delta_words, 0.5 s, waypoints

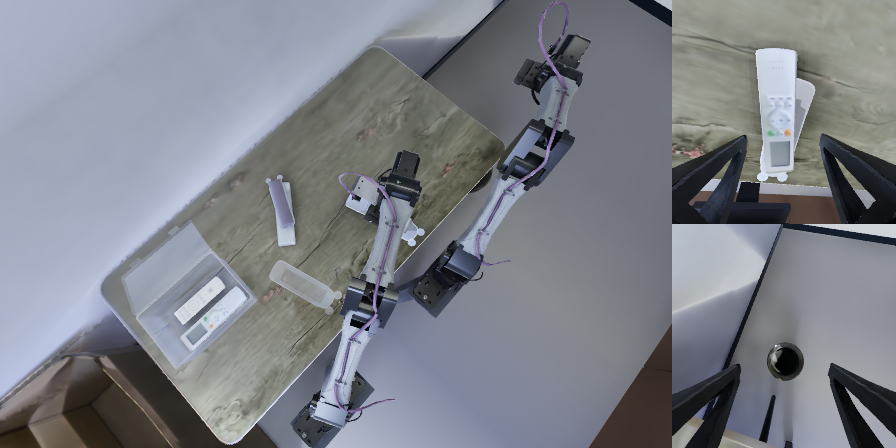R 610 873 689, 31 76 57, 88 1 -48, 88. L 126 906 305, -9 98 20, 44 -14 89, 75. Camera 990, 0 96 27, 100 0 0

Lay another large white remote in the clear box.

R close 1 L down 54 near 2 tipnear 3 tipleft 5
